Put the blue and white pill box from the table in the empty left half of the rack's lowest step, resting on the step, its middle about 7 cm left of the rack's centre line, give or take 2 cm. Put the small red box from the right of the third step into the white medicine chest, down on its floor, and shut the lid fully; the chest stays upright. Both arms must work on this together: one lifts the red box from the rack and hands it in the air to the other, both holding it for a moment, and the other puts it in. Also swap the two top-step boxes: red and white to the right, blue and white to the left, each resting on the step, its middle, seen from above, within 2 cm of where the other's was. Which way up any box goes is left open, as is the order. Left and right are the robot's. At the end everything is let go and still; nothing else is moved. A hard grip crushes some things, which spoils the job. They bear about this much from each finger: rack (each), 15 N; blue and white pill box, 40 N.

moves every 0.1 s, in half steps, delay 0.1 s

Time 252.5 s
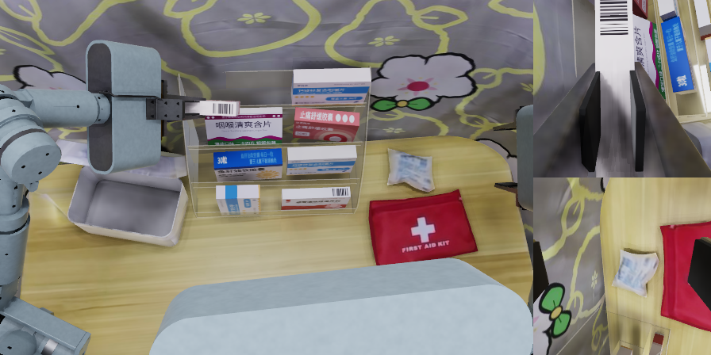C570 R598699335504590544505543410088e595699250 L475672340552575540496549413015e410683263

R403442582548498503500e536506482
R382440566547492509500e536506480
R365448542543486515500e537506478
R363458520534482518500e532504479
R375468501526482517500e526504483
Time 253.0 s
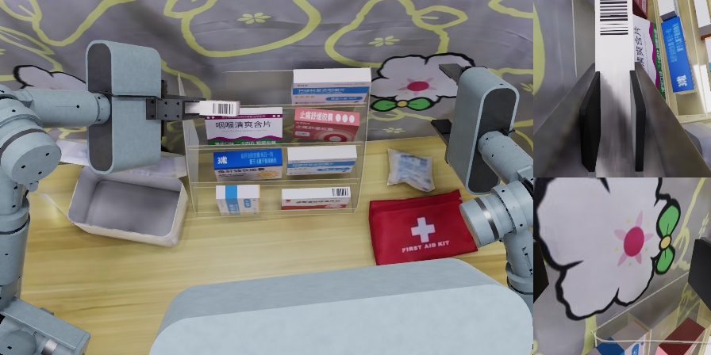C570 R568684354493563577503578437088e604700245 L475672340552575540496549413015e410683263

R401478489519486514500e520502486
R443490490509492509500e511502491
R478498496e504500496
hold
hold
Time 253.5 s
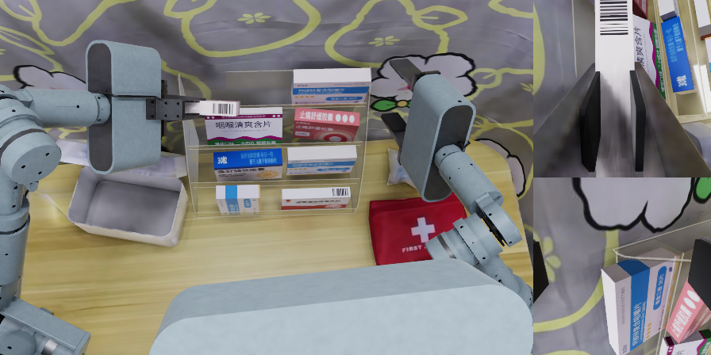C570 R550679353481552583500585447088e607701243 L475672340552575540496549413015e410683263

hold
hold
R500502504500500500460
R497504508500500500460
R497504510500500500460
R497506510500500500460
